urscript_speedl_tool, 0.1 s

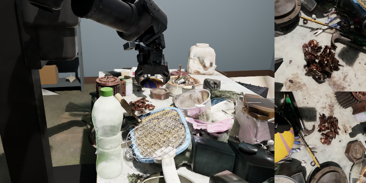R 58 273 844, 0 86 50, 100 0 0, 87. L 64 333 1153, 17 85 -49, -66 47 59, 38. Camera 476, 0 34 94, 100 -1 0

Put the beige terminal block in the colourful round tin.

speedl(in_tool([0.000, 0.000, 0.000, 0.00, 0.00, 0.00]), a=5) # right
rq_move(145) # right
speedl(in_tool([-0.030, 0.132, 0.014, -0.42, -0.04, 0.90]), a=5) # left
rq_move(161) # left
